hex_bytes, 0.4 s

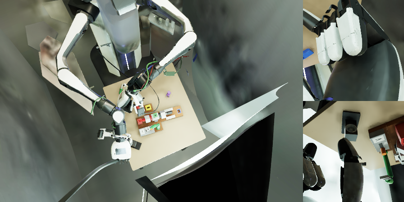R -116 1377 136, 63 77 -7, 10 0 99, 40, tips 43 106 67, 46 41 73, 22 75 5, 35 74 -9, 46 75 -28. L -75 1396 380, 38 88 29, -87 45 -20, 13, tips 39 -93 70, 39 -52 72, 22 -73 14, 36 -74 -2, 51 -73 -16. Camera 1452, 0 96 28, 100 0 0

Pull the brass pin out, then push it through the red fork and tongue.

80E8077FE80080080082B800800800800800800800800800800800800800800800894838850803800803FAD800800800800800800800800800800800800800800800
